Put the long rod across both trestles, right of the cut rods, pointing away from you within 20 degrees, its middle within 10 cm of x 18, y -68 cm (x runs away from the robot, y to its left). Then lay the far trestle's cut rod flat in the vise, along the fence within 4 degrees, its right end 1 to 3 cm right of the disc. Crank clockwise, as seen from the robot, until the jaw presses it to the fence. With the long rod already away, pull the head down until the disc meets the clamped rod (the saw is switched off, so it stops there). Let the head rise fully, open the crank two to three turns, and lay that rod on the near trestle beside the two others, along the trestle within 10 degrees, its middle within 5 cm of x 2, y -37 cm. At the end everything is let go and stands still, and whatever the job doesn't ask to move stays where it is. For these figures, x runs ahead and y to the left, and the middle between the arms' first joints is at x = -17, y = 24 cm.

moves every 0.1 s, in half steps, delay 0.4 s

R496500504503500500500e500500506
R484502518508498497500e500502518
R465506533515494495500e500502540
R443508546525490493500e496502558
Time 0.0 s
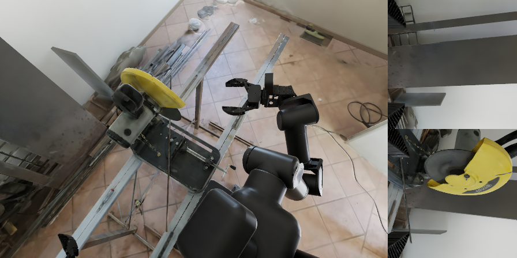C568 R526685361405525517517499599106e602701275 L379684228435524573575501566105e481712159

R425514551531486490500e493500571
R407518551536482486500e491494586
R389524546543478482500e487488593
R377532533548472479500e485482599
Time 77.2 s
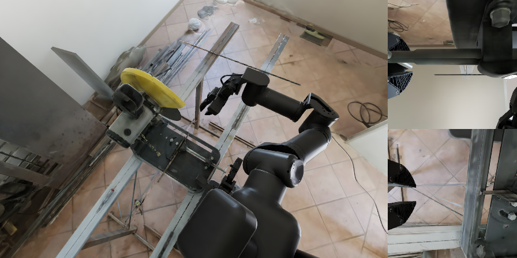C568 R512735367458590495420465550021e610671322 L554738306552521583511402518018e494716172

L481454467514500491500
L484478475507500495500
L489490485
L497510495
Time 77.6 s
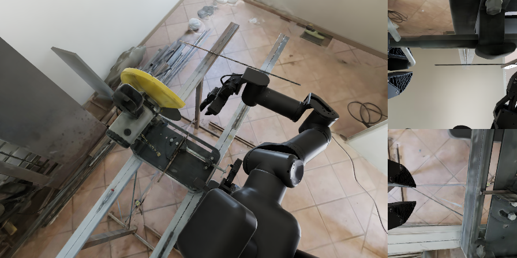C568 R512735367458590495420465550021e610671322 L552732303552514584507401512019e492716169

L501528501
L499526499501500499500
L495514490
L481512467
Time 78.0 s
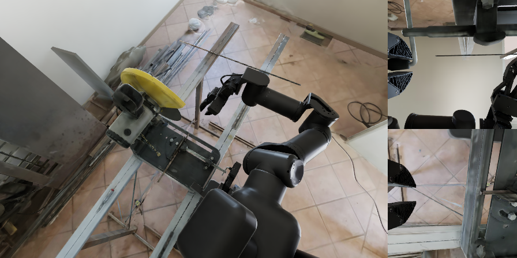C568 R512735367458590495420465550021e610671322 L549726298553506585503400505018e489715164

L469510448
L462516437493500505500
L459524434488500508500
L475522459490500505500
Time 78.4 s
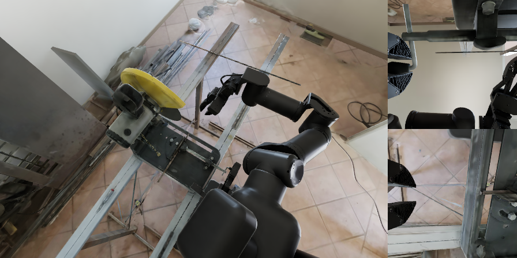C568 R512735367458590495420465550021e610671322 L549726297553503585501400503019e489714163

L484520475489500506500
L487518478484500509500
L489526482481500512500
L492534488481500512500
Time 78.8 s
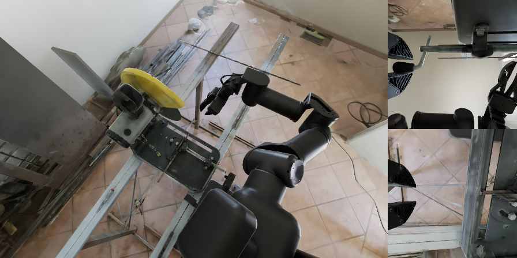C568 R512735367458590495420465550021e610671322 L542729286553508585504400507019e483710153

L501546501481500512500
L509554514481500512500
L512554519484500509500
L511550518485500508500
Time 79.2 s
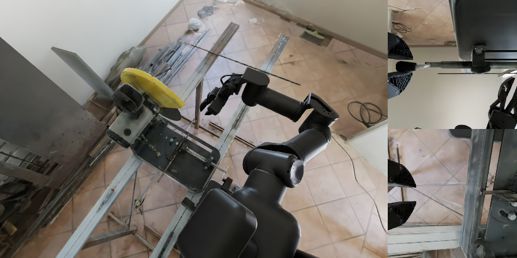C568 R512735367458590495420465550021e610671322 L540734282551523583512403519019e482708150

L511540521489500506500
L513534525495500503500
L511526521
L507522514
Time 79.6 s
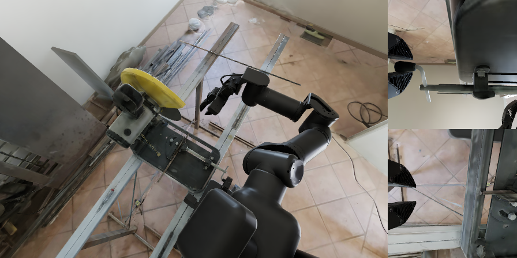C568 R512735367458590495420465550021e610671322 L542744285549537579519407531018e484710154

L503508508
L502494507
L516496527503500500500
L531500552510500495500
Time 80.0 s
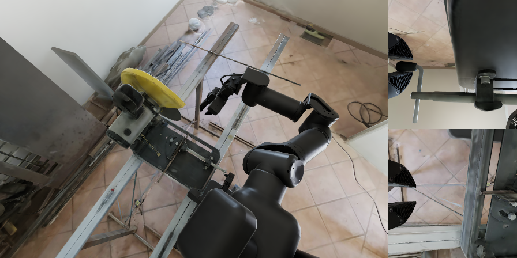C568 R512735367458590495420465550021e610671322 L545747290549538578520408533019e487713160

L537488557515500492500
L534476555516500491500
L527460542518500489500
L520446534519500488500
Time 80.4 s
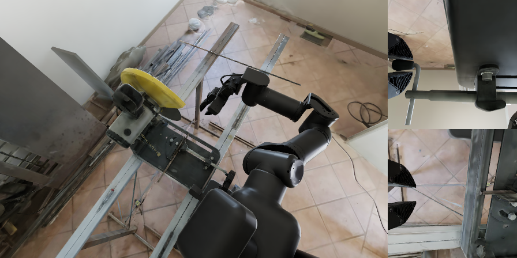C568 R512735367458590495420465550021e610671322 L547747294549538578520408533019e489714163

L502430507519500488500
L488420484522500487500
L480436471519500490500e470492465
L480458466514500491500e471490466
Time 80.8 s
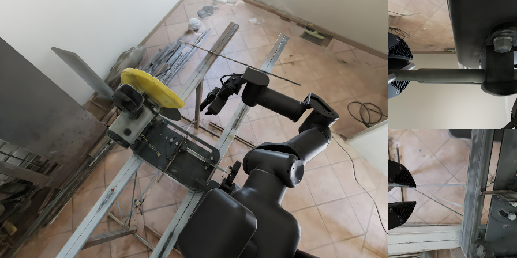C568 R512735367458590495420465550021e610671322 L554741304551525582513403521019e493716170

L484480475507500495500
L491490486504500498500
L496510496
L499528501
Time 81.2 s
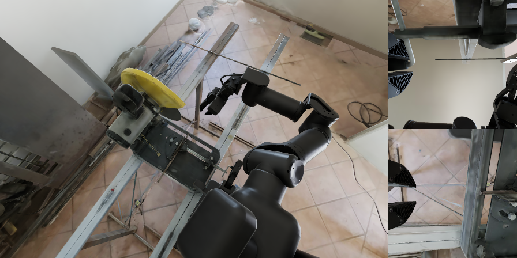C568 R512735367458590495420465550021e610671322 L552727300552509585505400508019e490715167

L497526497
L494514492500500500500
L481512473
L475512459
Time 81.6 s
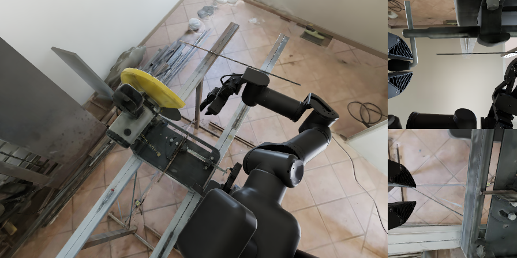C568 R512735367458590495420465550021e610671322 L550726298553505585502400504018e488714164

L475514462
L480518469493500505500
L481520473492500506500
L486520477493500505500
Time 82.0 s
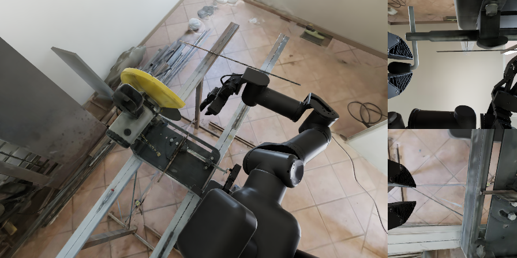C568 R512735367458590495420465550021e610671322 L549726295553502585501400502019e487714162

L488518481495500503500
L491516484495500503500
L491514484495500503500
L491510486
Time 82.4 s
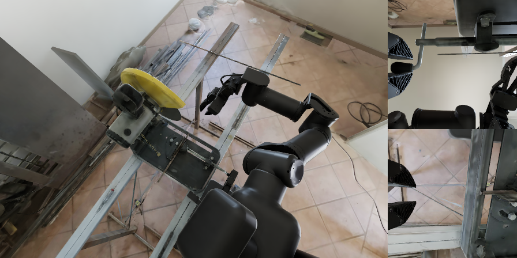C568 R512735367458590495420465550021e610671322 L545726289553505585503400504019e483711156

L491508486
L495504490
L497502495
hold
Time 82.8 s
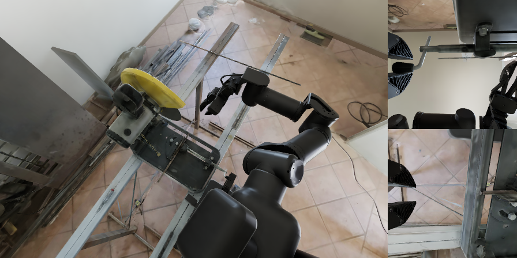C568 R512735367458590495420465550021e610671322 L543728287553507585504400506019e482710153

hold
hold
R497502497500500497500e497500503
R489510488501500496500e493504507
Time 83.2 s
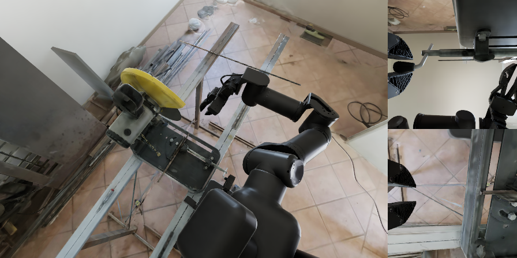C568 R512735367458590495420465550021e610671322 L542729285553509585505400507019e481709152

R474516475502498491500e487508512
R464522463502496489500e477510520
R455520455505496488500e472512523
R453518448509496487500e469512526
R450512442511496488500e465510528
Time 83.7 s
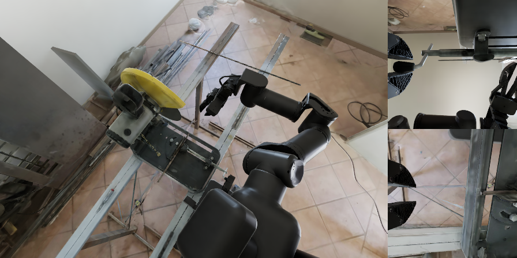C568 R512736366460592496420468550021e609672323 L542729285553509585505400507018e481709152

R451502441511498491500e464506529
R457492440512498495500e465504528
R462484440513500498500e468500527
R471480442511502499500e469498526
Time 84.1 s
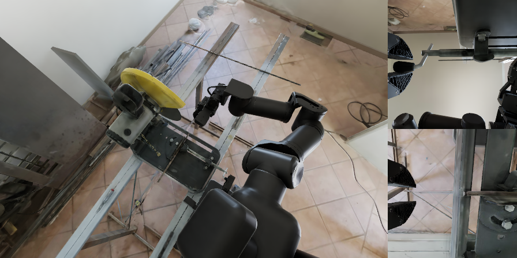C568 R504741359470595501417473549021e604674327 L542729285553509585505400507018e481709152

R477476448509502502500e472496523
R484476454506502502500e477494520
R491478462506502502500e481494515
R493482472503502503500e487496512
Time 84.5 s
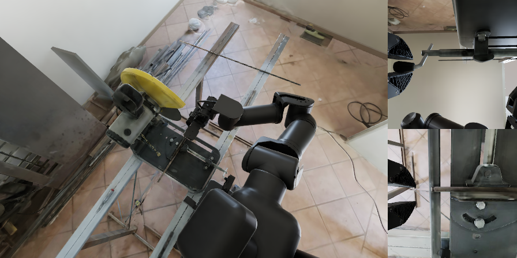C568 R496739348474596511417472548021e597675333 L542729285553509585505400507018e481709152

R496490480e493496507
R498494493e497496503
hold
hold
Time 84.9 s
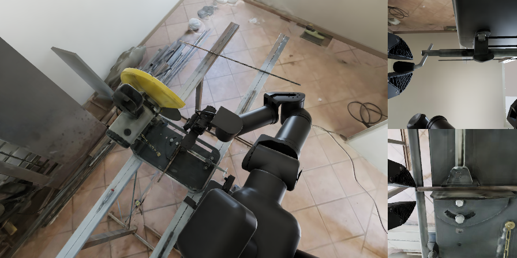C568 R494735341473595516419468549021e593674336 L542729285553509585505400507018e481709152

hold
hold
R498510496499500499500 L500500500497500500518
R495522493497500495500 L500498500497500500518
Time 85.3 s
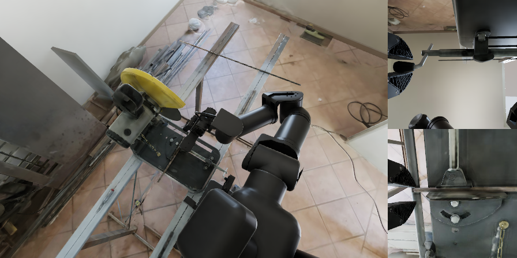C568 R493734339472595516419468549021e591674337 L542729285553509585505400507018e481709152

R494530492495500493500 L501496501500500500513
R491526492497500495500 L500498500500500500505
R496518496 L494498492
R499510499 L488498481
R500506500 L486498480
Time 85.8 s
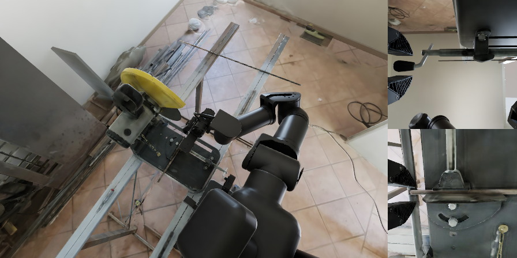C568 R493736338474596515418470549021e590675337 L542729285553509584505400508033e481709151

R501508499 L486498480
R503510500 L483498477
R503510500 L483500480
R501508501 L482500484
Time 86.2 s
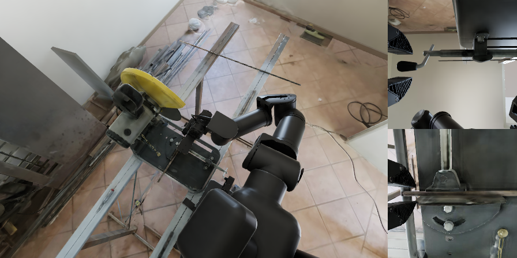C568 R492739337476596514418472549021e588678337 L541729282553509584505400508035e480707149

R503512500 L479500484
R504512498 L478502486
R506512500499502499478 L477502487
R507512498499502499478 L475502489
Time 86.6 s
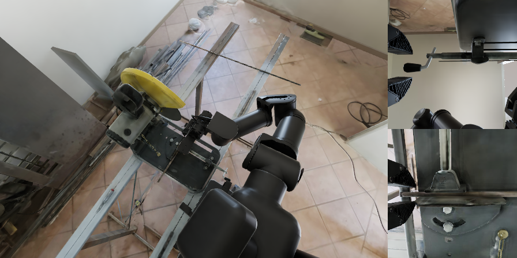C568 R492740337476596514418472549021e588678336 L538729278553509584505400508035e477705146

R507510498499500499487 L475504492
R504502498499500499492 L475504492
R506494500500502497492 L474504490
R504490498500502497492 L474504490
